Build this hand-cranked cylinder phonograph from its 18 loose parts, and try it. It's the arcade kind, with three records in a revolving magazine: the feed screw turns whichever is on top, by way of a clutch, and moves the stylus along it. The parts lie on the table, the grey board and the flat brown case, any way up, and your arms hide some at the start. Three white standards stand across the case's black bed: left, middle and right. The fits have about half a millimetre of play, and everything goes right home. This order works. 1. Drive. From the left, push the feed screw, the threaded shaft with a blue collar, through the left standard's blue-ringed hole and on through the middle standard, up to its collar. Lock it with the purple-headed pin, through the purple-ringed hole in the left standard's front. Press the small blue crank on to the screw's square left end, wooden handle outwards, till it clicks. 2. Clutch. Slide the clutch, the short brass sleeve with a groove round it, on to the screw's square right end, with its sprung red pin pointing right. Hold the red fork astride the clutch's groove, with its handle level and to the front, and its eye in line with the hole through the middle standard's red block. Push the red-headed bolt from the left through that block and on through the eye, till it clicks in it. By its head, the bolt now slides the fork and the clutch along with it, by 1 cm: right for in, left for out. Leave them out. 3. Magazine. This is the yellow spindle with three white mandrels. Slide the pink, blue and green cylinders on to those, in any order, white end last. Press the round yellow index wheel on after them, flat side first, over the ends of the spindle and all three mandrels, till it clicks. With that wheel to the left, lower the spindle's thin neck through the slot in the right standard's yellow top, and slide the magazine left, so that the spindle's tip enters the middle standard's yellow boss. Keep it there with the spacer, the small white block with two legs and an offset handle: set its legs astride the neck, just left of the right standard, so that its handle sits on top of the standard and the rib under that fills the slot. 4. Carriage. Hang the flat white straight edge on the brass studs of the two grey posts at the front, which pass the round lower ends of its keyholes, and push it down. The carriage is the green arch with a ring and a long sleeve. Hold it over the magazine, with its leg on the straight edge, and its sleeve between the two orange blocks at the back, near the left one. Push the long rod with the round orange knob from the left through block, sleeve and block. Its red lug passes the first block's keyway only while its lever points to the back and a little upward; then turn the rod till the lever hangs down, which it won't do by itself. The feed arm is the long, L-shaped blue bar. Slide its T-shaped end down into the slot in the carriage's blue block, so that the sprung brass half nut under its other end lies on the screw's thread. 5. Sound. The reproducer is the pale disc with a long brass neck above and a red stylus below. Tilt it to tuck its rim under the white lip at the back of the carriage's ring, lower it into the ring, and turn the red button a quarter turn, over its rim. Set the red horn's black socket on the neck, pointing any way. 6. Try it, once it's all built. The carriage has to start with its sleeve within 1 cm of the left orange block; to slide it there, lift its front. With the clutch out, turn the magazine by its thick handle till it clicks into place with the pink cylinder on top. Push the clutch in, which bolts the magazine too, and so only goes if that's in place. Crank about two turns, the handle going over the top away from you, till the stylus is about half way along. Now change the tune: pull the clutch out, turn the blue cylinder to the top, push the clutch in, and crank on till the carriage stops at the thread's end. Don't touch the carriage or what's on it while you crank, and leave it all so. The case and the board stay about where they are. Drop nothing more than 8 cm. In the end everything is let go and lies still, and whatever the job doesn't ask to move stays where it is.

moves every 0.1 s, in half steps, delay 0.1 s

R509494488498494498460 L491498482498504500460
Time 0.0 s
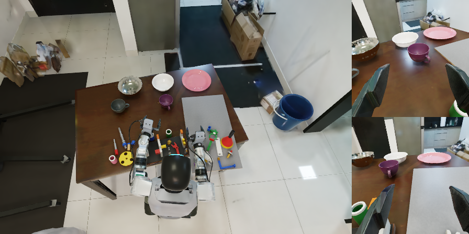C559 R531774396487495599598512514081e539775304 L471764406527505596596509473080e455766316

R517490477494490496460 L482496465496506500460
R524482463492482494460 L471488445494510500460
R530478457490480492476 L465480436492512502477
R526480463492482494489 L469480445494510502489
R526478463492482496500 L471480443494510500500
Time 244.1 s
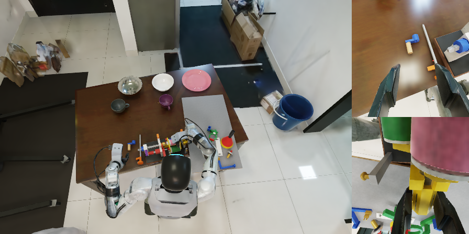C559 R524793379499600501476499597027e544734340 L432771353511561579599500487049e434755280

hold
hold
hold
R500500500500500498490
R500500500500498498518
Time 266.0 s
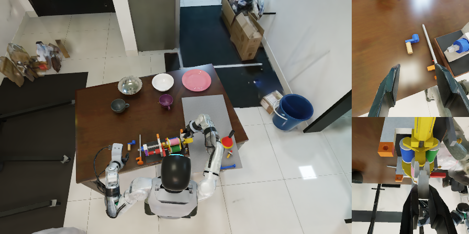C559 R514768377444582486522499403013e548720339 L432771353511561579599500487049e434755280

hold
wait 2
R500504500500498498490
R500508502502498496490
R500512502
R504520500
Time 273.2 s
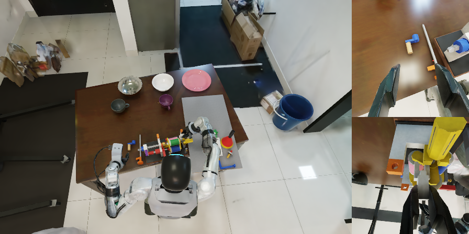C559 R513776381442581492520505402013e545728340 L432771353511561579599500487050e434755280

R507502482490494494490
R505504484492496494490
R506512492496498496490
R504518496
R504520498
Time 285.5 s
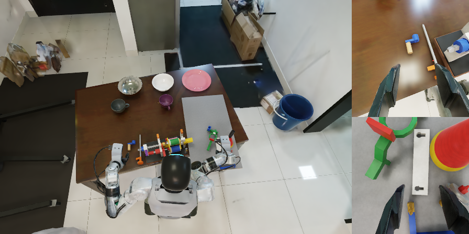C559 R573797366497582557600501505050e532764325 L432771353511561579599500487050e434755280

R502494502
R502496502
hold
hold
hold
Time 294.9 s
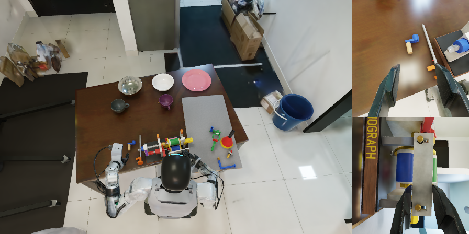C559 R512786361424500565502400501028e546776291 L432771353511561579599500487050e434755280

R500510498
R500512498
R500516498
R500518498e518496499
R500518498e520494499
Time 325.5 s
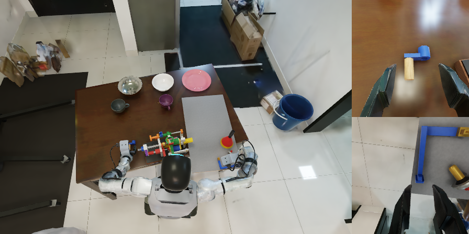C559 R590794344489599498483500599030e580728308 L432798375499549587600493504061e425743305

hold
R498516500 L503510512500498498500
R498530498 L503518522502496498500
R498536498 L497524528500494500500
R502532500502502498500 L491524524
R504528500 L493520520498498502500
R504522500 L495518514
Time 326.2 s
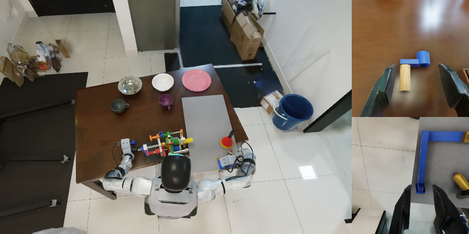C559 R589800343488599498484500599030e580731309 L433801380498548588599491508061e427747308

R504518500 L497516512498498502500
R504518500 L497514512
R504518498 L497514512
R504518498 L497514512
R504514498 L498512508
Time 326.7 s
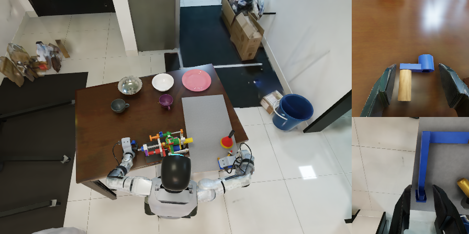C559 R589804343488599499485499599030e579733311 L433804383496548588599491509061e430750310

R504508500 L498508504
R506502498
R504502498
R504502498 L502504500
R504502498 L502504500
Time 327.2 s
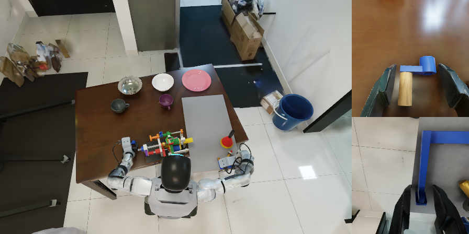C559 R589805343488599499485499599030e579734311 L433805383496548588599491510061e431751311

hold
hold
hold
hold
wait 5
R500500500500500502470 L502502498500500500475
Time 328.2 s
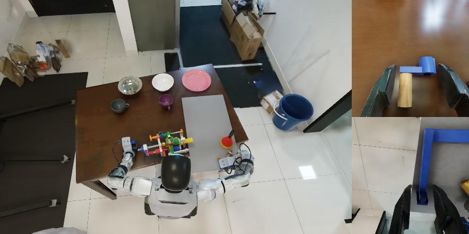C559 R589805343489599499484500599030e579734311 L433805384496548588599492509061e431751312

R500500500500500502470 L502502498500500500475
R500498500500500500484 L502500498500500500485
R498498502500500500493 L502500498500500500490
R498498502500500500493 L502500498500500500490
R500498502500500500493 L500502498500500500490
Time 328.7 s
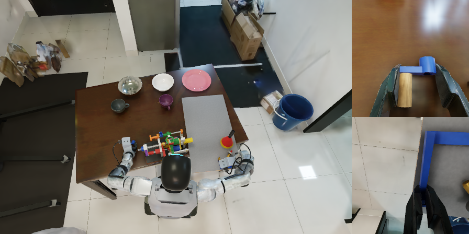C559 R589805343489599498484500599008e579734311 L433805384496548588599492509047e431751311

hold
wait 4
L500482500
L500464500
L506450496506514506490
L506436498517524513490
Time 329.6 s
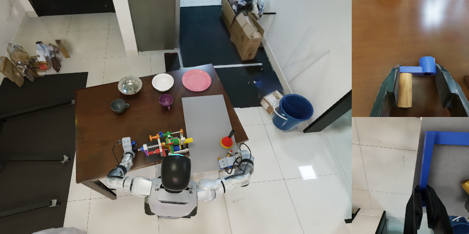C559 R589805343489599498484500599008e579734311 L433804382498550586600493507047e429749310

L510438492523538523490
L520444489527550527490
L519448485529556531490
L515448485532558533490
L511448481530556535490
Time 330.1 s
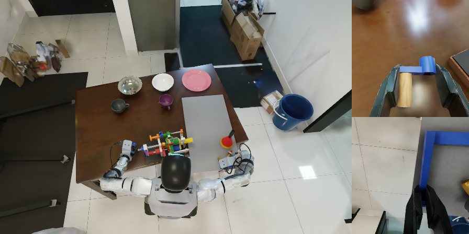C559 R589805343489599498484500599008e579734311 L436796377519541589596510475047e425744306

L513448481530556535490
L513450479530558535490
L513452477530558535490
L509452474530556535490
L511452473530558535490
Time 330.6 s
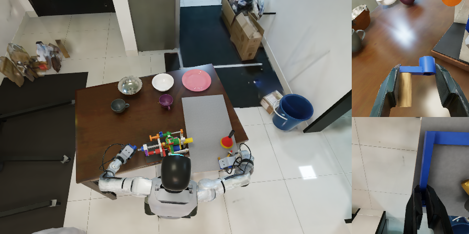C559 R589805343489599498484500599008e579734311 L440789370548534581572538442047e424742306

L509450478530556533490
L509450480530556533490
L509456478525550529490
L507460480523542525490
L503466484521532519490
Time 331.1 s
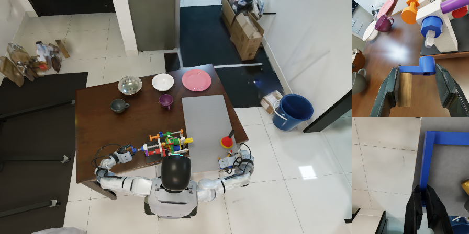C559 R589805343489599498484500599008e579734311 L443783364570536561532561428047e425743309

L504470490519526515490e507510512
L500476498512516507490
L496476504510506504490
L494478508510500500490
L494478510510500500490
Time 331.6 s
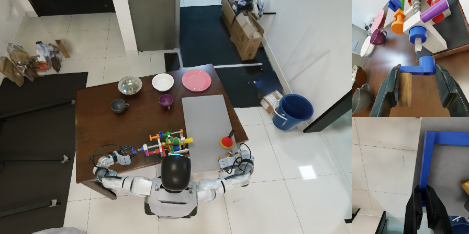C559 R589805343489599498484500599008e579734311 L444781361576539552516567427047e427745310

L496482508508500500490
L494478510510498498490
L496484506508498500490
L496488506
hold
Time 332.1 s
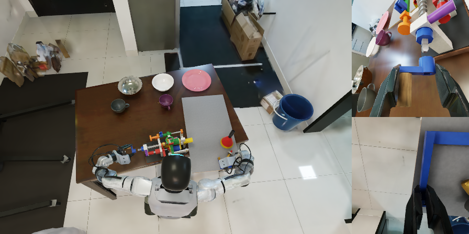C559 R589805343489599498484500599008e579734311 L443779362576536554517570430047e427744311

hold
hold
hold
hold
L506498502504502500490
L510498504508502502490
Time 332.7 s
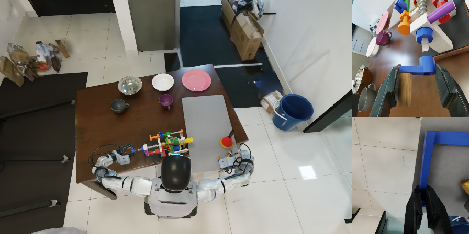C559 R589805343489599498484500599008e579734311 L443779362576536554516570431047e426744310

L512500501510502504490
L512500499510502504490
L512500501506502504490
L514500503
L516500503
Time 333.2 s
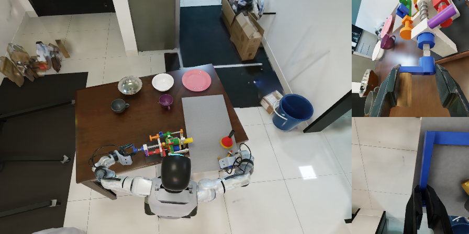C559 R589805343489599498484500599008e579734311 L446778363576533556515575435047e426743309

L516500505
L516500505
L516500505e497502486
L516500505e497502484
L518498507
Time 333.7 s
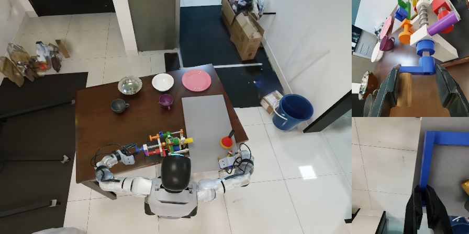C559 R589805343489599498484500599008e579734311 L449778363576534556514575435047e424742307

L520496505502502498490
L518494503504502496490
L516492501504502496490
L516492499504504494490
L520490499504506492490
